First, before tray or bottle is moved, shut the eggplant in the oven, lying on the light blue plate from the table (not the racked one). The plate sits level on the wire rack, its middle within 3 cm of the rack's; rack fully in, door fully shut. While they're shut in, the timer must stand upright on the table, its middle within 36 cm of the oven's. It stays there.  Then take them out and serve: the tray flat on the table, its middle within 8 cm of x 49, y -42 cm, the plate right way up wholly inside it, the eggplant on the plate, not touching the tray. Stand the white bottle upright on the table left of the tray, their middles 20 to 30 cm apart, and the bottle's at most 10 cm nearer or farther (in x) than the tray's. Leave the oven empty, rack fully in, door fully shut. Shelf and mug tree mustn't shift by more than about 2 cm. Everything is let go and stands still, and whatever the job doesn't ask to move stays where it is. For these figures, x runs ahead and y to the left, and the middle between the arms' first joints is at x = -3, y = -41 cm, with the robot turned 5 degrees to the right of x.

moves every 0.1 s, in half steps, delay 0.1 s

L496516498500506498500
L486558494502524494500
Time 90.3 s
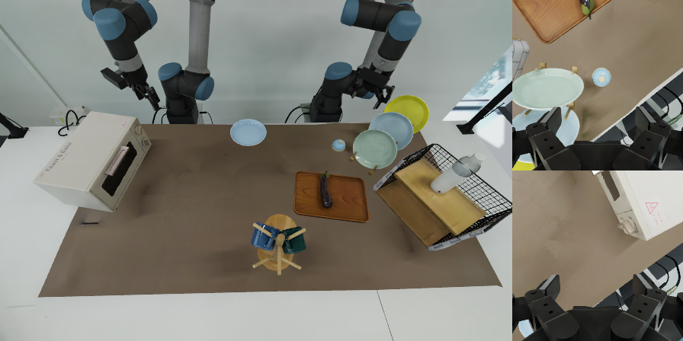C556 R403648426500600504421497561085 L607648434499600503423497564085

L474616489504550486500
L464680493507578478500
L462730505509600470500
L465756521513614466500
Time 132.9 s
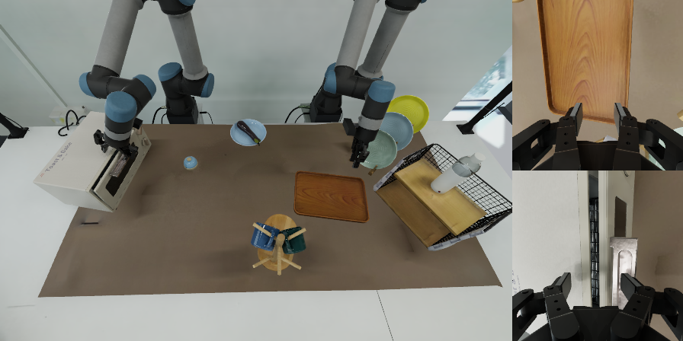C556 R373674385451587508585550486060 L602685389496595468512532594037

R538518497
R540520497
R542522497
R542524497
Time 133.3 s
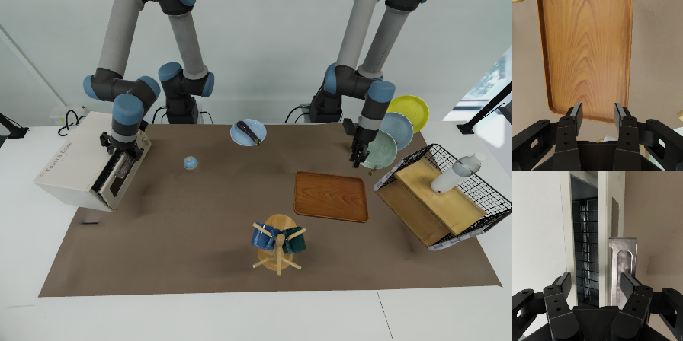C556 R378675385451587508585550486060 L602685389496595468512532594037

R542528497
R542530497
R542530497
R540534497
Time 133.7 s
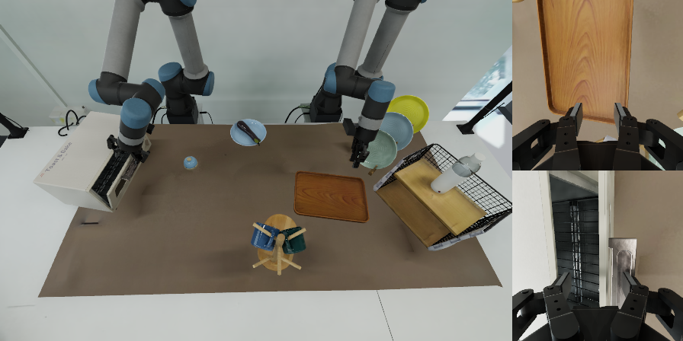C556 R382678384451587508585550486060 L602685389496595468512532594037

R540536497
R538536497
R538538497
R532534499
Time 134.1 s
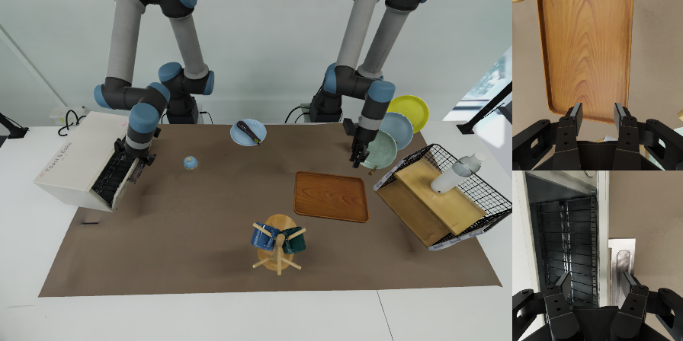C556 R387682383451587508585550486060 L602685389496595468512532594037

R534532497
R536530497
R540530497
R542528497
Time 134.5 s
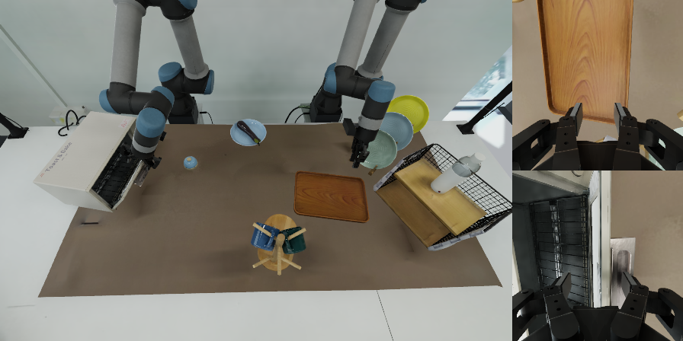C556 R391685383451587508585550486060 L602685389496595468512532594037

R544526495
R542528495
R540530495
R540532495
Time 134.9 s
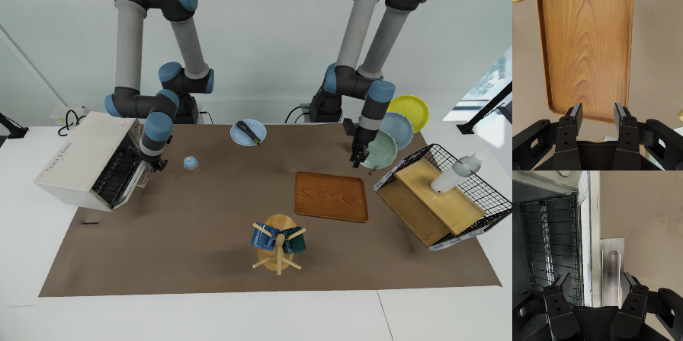C556 R396689382451587508585550486060 L602685389496595468512532594037

R538534495
R538536495
R536534495
R534536497
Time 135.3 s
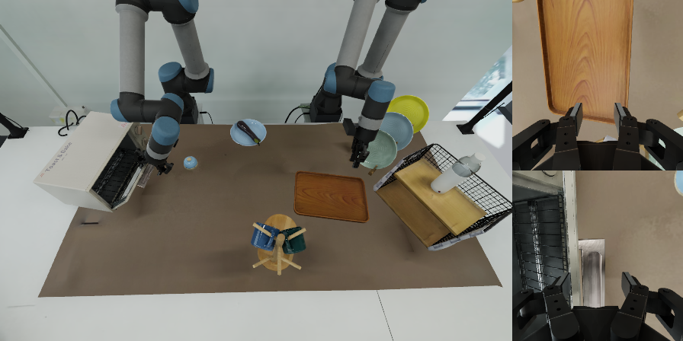C556 R400693381451587508585550486060 L602685389496595468512532594037

R532538497
R532540497
R530542497
R530542497
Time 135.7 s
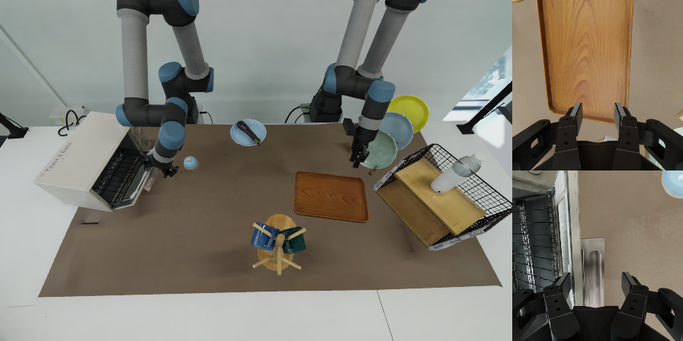C556 R404697381451587508585550486060 L602685389496595468512532594037

R528542497
R526544499
R522544499
R520546499
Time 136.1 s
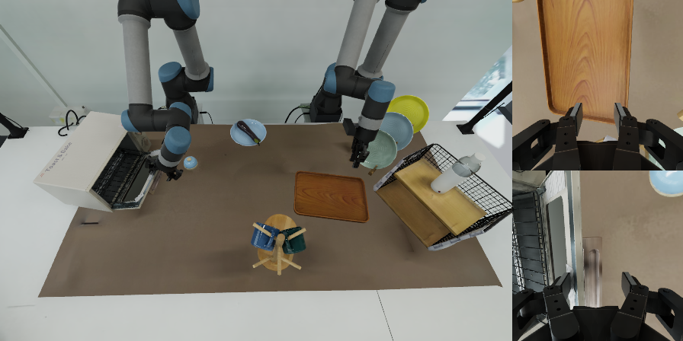C556 R407702380451587508585550486060 L602685389496595468512532594037

R518548500
R518550500
R518548502
R514490502
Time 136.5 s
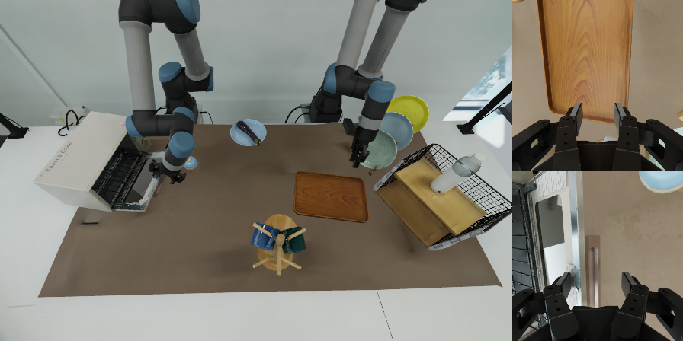C556 R409707379451587508585550486060 L602685389496595468512532594037

R510430504
R506374504
R504334504
R502312504
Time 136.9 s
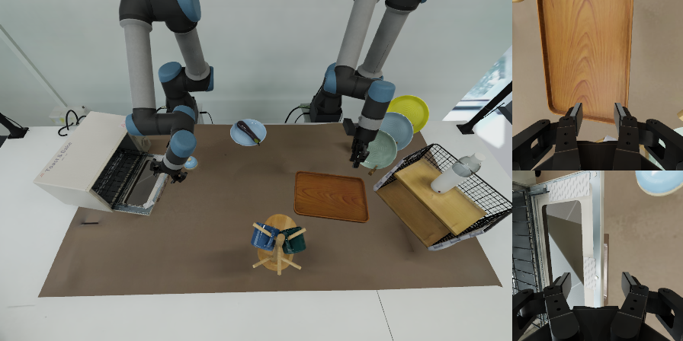C556 R410699380450586508585550486060 L602685389496595468512532594037

R502350504
R502344504
R502388504
R502420504
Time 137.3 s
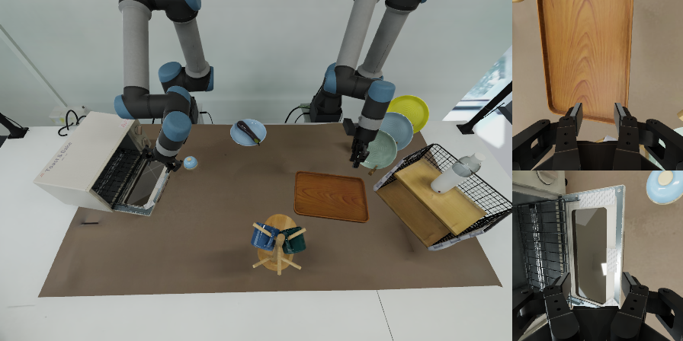C556 R410680380450586508585550486060 L602685389496595468512532594037

R502452504
R502474502
R502484502
R502492502
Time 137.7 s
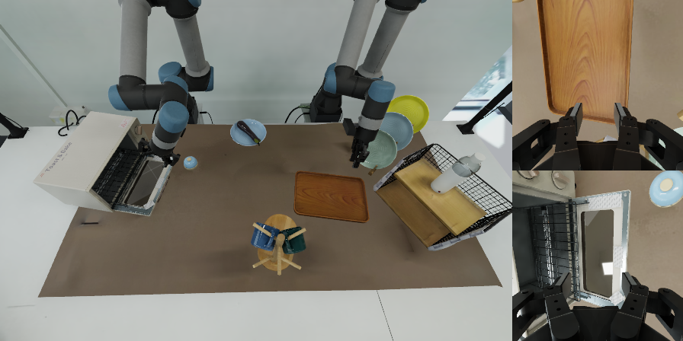C556 R410675380451587508585550486060 L602685389496595468512532594037

R502496502
hold
hold
R500504500
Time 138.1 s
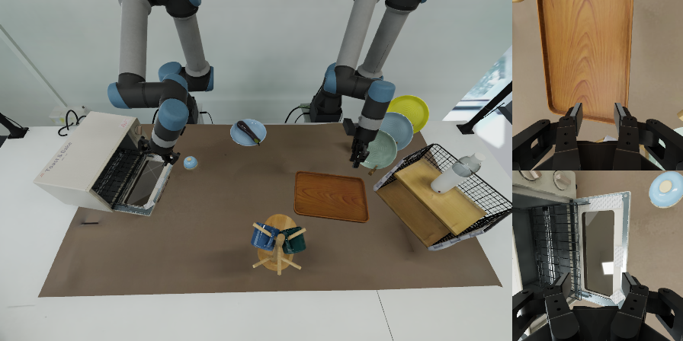C556 R410674380451587508585550486060 L602685389496595468512532594037

R500504500
R500504500
R500504500
R500504500
R498504500
R498504500
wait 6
R510502502
R540506505502494500500
R586516512502486502500
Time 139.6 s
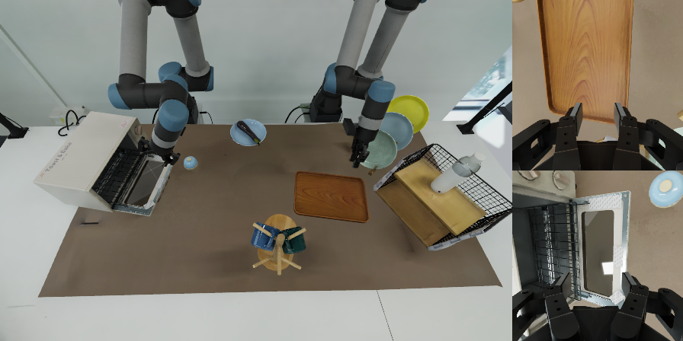C556 R410674380451587508585550486060 L602685389496595468512532594037

R641526526502478504500
R699538543502468504500
R748548569502460506500
R706538562502466506500
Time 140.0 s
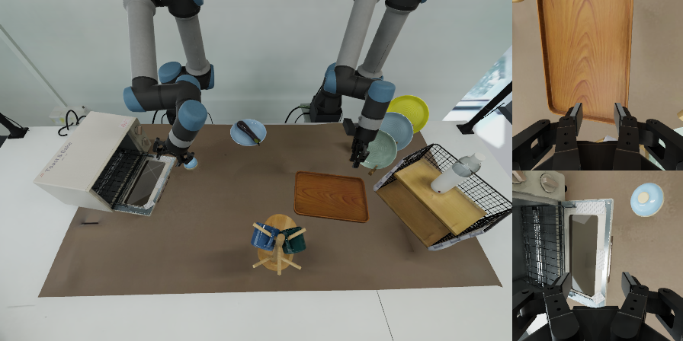C556 R428678383449586504586551495060 L602685389496595468512532594037

R732546590502462506500
R753550623500456508500
R705542606500464506500
R730548642500458508500
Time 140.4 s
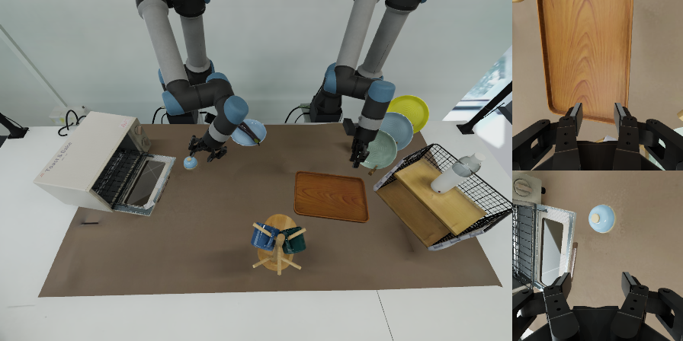C556 R456684394446584496584554510060 L602685389496595468512532594037

R669536613500468506500
R694544653498460508500
R709552696496454510500
R670542667496462508500
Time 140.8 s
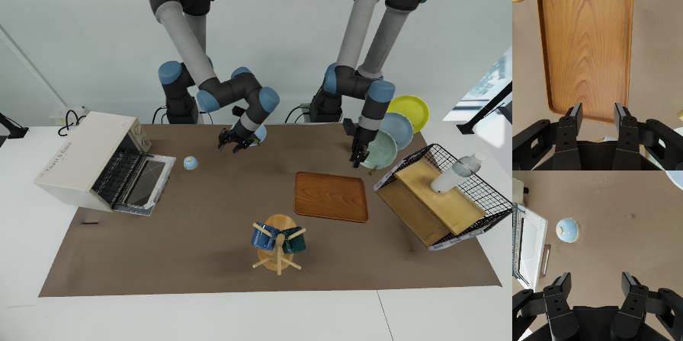C556 R479689410445583488579556522060 L602685389496595468512532594037

R678548707496456510500
R626534657496468508500
R633540694494462508500
R630546722494458508500
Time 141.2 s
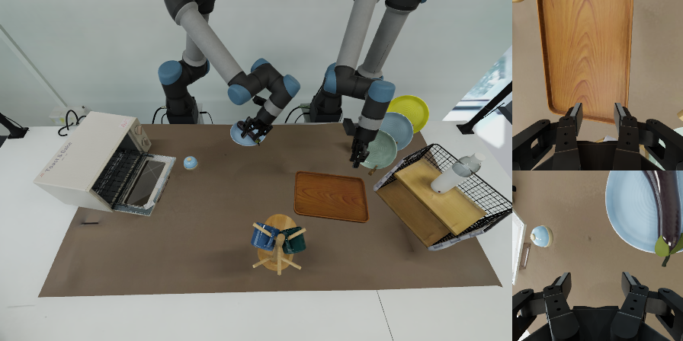C556 R498695432445580477573560534060 L602685389496595468512532594037

R601536683494466506500
R597540703494462506500
R580540706492462506500
R570538706492462506500
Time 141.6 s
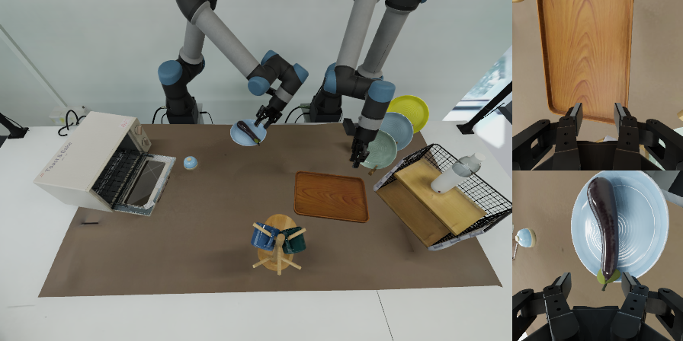C556 R511700456447578467565563543060 L602685389496595468512532594037

R555534688492466504500
R538526647494474504500
R523516599496484502500
R514508558498490502500
